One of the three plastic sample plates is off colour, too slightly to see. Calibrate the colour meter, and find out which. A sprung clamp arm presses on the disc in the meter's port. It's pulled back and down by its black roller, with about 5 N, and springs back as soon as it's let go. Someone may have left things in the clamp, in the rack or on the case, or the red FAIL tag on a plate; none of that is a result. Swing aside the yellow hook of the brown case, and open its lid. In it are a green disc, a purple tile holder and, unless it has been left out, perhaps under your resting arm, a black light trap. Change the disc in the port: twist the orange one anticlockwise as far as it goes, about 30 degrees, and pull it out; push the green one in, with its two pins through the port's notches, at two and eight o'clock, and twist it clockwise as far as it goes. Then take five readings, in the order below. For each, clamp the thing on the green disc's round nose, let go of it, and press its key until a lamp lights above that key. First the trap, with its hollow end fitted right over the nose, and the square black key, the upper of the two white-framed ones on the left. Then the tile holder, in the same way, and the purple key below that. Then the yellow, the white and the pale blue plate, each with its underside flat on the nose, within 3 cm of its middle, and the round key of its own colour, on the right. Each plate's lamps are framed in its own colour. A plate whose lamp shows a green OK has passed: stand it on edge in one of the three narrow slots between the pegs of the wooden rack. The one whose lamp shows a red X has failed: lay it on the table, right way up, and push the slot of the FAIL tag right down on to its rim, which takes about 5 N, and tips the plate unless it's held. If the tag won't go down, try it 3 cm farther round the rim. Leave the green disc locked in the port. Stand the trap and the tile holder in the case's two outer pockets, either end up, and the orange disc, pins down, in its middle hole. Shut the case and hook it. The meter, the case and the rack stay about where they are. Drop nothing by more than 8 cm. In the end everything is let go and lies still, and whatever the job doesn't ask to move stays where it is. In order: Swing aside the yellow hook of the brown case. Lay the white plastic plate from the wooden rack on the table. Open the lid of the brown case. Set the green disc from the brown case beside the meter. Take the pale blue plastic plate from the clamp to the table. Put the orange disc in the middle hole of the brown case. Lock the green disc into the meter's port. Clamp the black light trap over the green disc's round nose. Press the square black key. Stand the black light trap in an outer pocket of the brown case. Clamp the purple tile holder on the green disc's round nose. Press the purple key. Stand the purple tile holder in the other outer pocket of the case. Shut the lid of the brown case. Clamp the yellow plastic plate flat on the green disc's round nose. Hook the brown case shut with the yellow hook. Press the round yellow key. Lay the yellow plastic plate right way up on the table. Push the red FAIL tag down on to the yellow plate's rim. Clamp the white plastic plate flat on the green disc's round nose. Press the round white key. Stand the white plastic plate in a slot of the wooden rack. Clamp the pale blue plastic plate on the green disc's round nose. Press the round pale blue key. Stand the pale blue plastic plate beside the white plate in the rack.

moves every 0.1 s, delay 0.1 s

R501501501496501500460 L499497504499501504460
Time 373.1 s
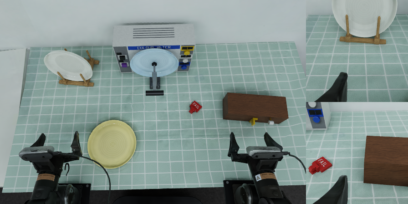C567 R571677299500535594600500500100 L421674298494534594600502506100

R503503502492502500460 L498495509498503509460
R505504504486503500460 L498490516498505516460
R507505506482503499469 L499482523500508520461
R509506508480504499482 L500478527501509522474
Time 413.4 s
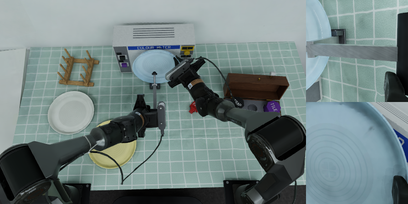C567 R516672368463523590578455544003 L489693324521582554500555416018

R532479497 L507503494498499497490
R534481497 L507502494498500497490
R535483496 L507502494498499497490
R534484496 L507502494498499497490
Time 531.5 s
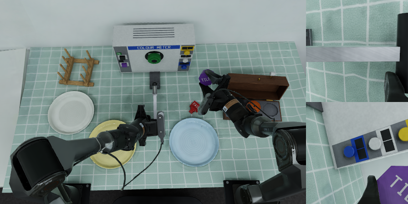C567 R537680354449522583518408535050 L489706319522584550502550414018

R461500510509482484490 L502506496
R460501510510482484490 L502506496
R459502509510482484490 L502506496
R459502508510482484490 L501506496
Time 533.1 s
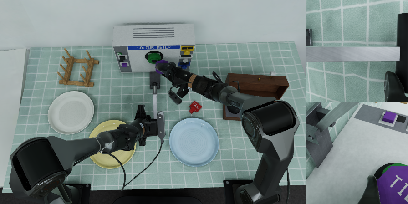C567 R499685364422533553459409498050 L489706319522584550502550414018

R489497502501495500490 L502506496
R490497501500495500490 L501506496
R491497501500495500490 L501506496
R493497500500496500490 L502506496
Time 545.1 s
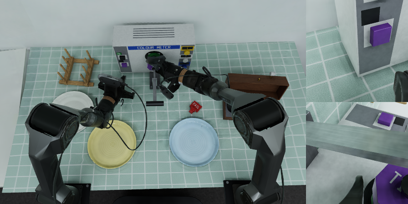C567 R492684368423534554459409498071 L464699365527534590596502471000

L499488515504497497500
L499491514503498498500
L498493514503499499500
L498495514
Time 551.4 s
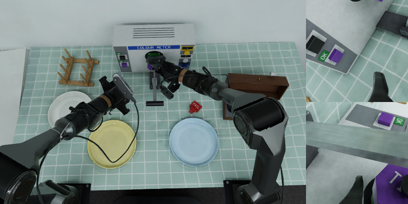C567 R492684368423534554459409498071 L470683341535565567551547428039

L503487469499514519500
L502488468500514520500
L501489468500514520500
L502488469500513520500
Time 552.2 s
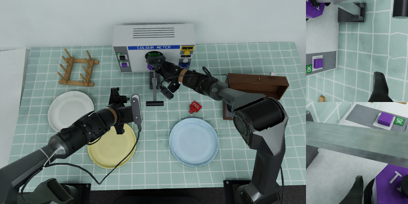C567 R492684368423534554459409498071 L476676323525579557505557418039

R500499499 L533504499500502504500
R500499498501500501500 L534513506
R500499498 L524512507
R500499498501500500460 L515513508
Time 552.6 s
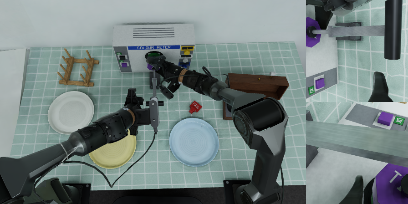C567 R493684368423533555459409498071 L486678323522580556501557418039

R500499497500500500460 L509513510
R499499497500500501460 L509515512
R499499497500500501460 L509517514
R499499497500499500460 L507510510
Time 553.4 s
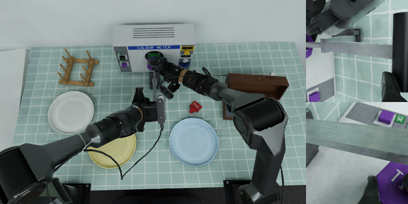C567 R493684368423533555459409498050 L489684329522579557501558419018

R499499497 L502502498499500499483
R499499497 L502502498499500499483
R499498497 L502501499500500499483
R500499497 L502510493498500499490
R499499497 L503519487497500499490
R499499498 L503529482495500499490
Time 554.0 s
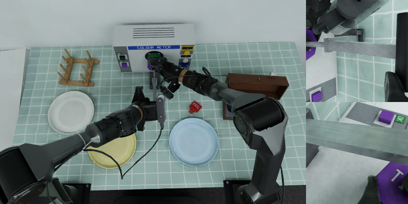C567 R493684368423534555459409498050 L489685328522579558501559419018

R499498498 L503540476493500499490
R499497498 L503548475491501499490
R499498498 L503553476490500499490
R499498494 L503554480490500499490
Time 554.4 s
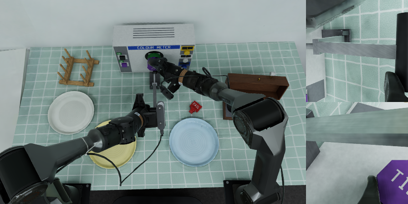C567 R493685368423534555459409498050 L489693323522581554501556417018

R500498490 L503550484491500499490
R499498490 L503539489493500499490
R506495491 L503524493495500499490
R511490493503500502490 L503514496497500499490
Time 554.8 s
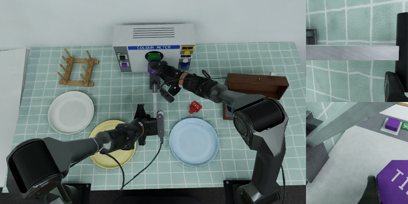C567 R493687365424536553457410500050 L489705319522584550501551414018

R511489494503500502490 L502509497
R512489497503500502490 L502508497
R511489499503500502490 L502507497
R511489500503500502490 L502506497
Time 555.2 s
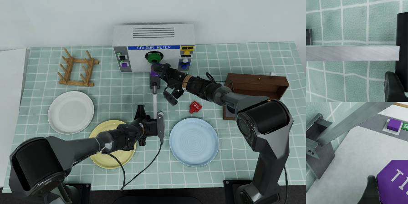C567 R497687363424536554458409501050 L489706319522584549501550414018

R510489500503499502490 L502506497
R509490499503499501490 L502506497
R509490498503499501490 L502506497
R507491498503499501490 L502506497
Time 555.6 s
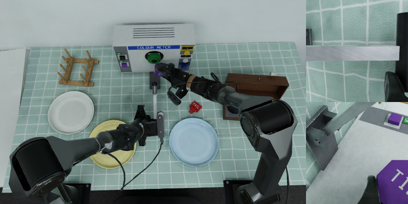C567 R500687363424535554458409501050 L489706319522584549501550414018

R504491499503499501490 L502506497
R501490500503499501490 L502506497
R500490500503499501490 L503506497
R500490500503499501490 L502506497
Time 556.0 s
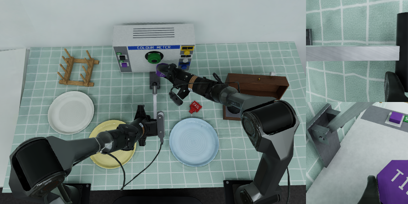C567 R501687363424535554458409501050 L489706319522584549501550414018

R500490500503499501490 L502506497
R500490500503499501490 L502506497
R500490500503499501490 L502506497
R500492500 L502506497
R501496500 L503506497
L502506497
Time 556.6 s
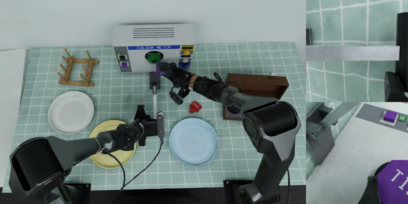C567 R501684363423533554459409498050 L489706319522584549501550414018

L502506497
L502506497
L502506497
R509498498497503503490 L502506497
R519496496493506505490 L502506497
R531494494489510509490 L502506497
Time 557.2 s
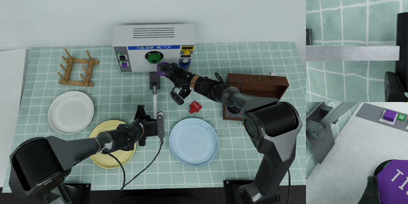C567 R504684362424533555460408501050 L489706319522584549501550414018

R538492493486513512490 L502506497
R527494495490510509490 L502506497
R527495494489511510490 L502506497
R531494493488512511490 L502506497
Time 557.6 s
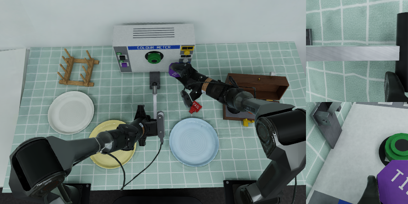C567 R514682360428533561470406516050 L489706319522584549501550414018

R538493492486515514490 L502506497
R541493492485517515490 L502506497
R540494491485517515490 L502506497
R540494491486517515490 L502506497
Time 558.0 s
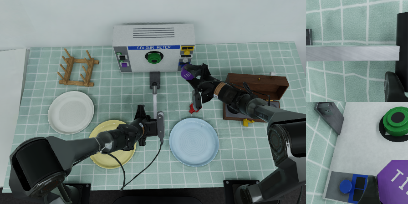C567 R528679357435533568488407534050 L489706319522584549501550414018

R540494490486517515490 L502506497
R539495489487517515490 L502506497
R538496488487517515490 L502506497
R538497488487517514490 L502506497
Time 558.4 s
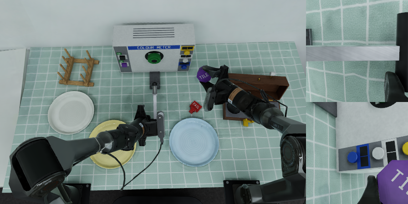C567 R541677353444533576511412547050 L489706319522584549501550414018

R537498487487517514490 L502506497
R537500487487518514490 L502506497
R537503486486518514490 L502506497
R537505486486518514490 L502506497
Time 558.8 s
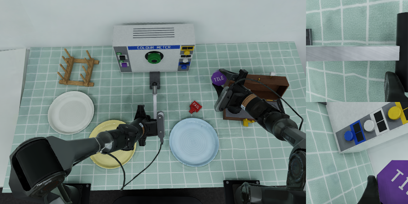C567 R554675349454535582534422553050 L489706319522584549501550414018

R536506486487519514490 L502506497
R535508487487519514490 L502506497
R534510488487519514490 L502506497
R534511489487519514490 L502506497
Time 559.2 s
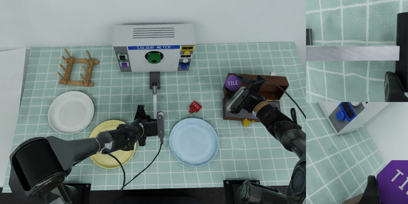C567 R565675344465539585556436552050 L489706319522584549501550414018

R534512490487519513490 L502506497
R534513491487519513490 L503506497
R534515492488520514490 L502506497
R534517493488520514490 L502506497
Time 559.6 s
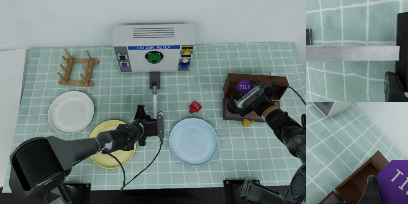C567 R576678341477545586575452546050 L489706319522584549501550414018

R535518493488520514490 L502506497
R535519493487520514490 L502506497
R535521493487520514490 L503506497
R536522494487520513490 L502506497
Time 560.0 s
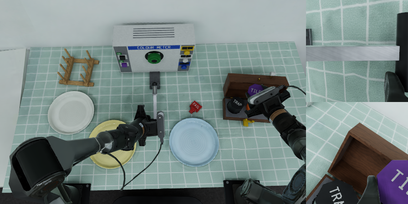C567 R586682339487552584589469533050 L489706319522584549501550414018

R537522494488520513490 L502506497
R537522493488520513490 L502506497
R537522491489521513490 L502506497
R536522490489520513490 L502506497
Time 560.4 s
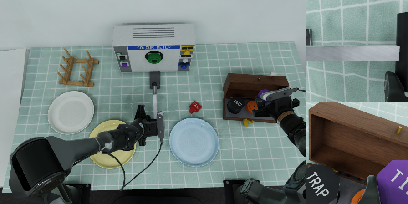C567 R596688336496561579598486515050 L489706319522584549501550414018

R527517493492515509490 L502506497
R523515493493513507490 L502506497
R521515493494512506490 L502506497
R522515493494512506490 L502506497
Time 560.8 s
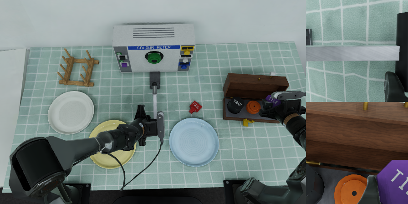C567 R603692333501566575600497501050 L489706319522584549501550414018

R518513495495509504490 L502506497
R513513498496506502490 L502506497
R509514500497504501490 L502506497
R508514501497503500490 L502506497
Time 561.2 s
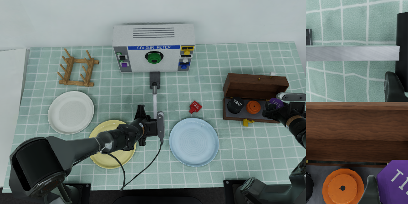C567 R606695332503568573600501495050 L489706319522584549501550414018

R508514501497503500490 L502506497
R507514501497503500490 L502506497
R506514501498502500490 L502506497
R505513501 L502506497
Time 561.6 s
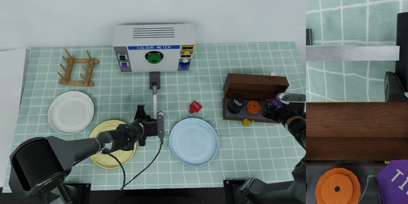C567 R607698333504569573600501493050 L489706319522584549501550414018

R504511500 L503506497
R502508500 L502506497
R501507499 L502506497
R501507499 L502506497
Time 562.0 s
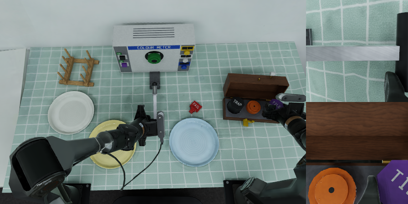C567 R608699333505569573600500493050 L489706319522584549501550414018

R501506499 L502506497
R501507499 L502506497
R501507499 L502506497
R501506499 L502506497
R501506499 L502506497
R501506499 L502506497
R501506499 L502506497
R501506499 L502506497
R501506499 L503506497
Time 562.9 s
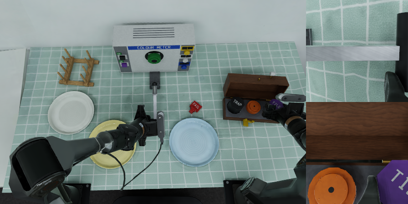C567 R608700333505569572600500493050 L489706319522584549501550414018

R501505499 L502506497
R501503500 L502506497
L502506497
L502506497
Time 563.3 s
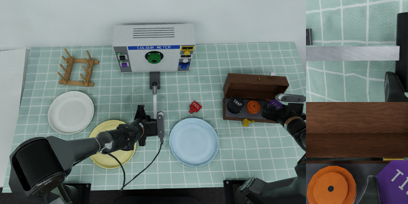C567 R608700333505569572600501492050 L489706319522584549501550414018

L502506497
R501505500 L502506497
R501510500 L502506497
R501512500 L502506497
R499511501500501500490 L502506497
R498508501 L502506497
